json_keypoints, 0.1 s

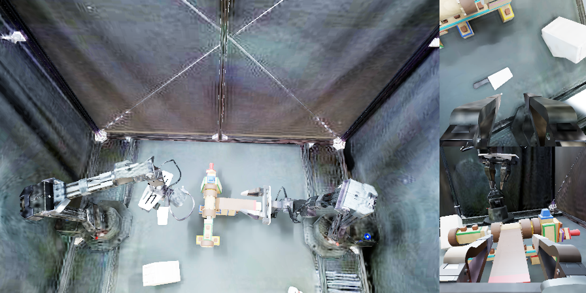R 80 -107 154, 5 100 0, 99 -5 -11, 60. L 43 214 234, -23 -2 -97, -89 40 20, 29. Camera -220 6 1246, 44 0 -90, 3 -100 2
{"right": {"points": [73.9, -227.1, 153.8, 40.3, -105.2, 158.7, 119.7, -109.2, 149.6]}, "left": {"points": [70.2, 216.2, 350.5, 20.9, 223.6, 238.6, 64.9, 203.8, 228.7]}}

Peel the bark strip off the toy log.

{"right": {"points": [70.4, -233.2, 146.6, 36.3, -111.2, 147.3, 116.6, -115.6, 137.3]}, "left": {"points": [36.9, 248.8, 386.1, 2.1, 228.5, 270.3, 50.2, 215.2, 269.0]}}
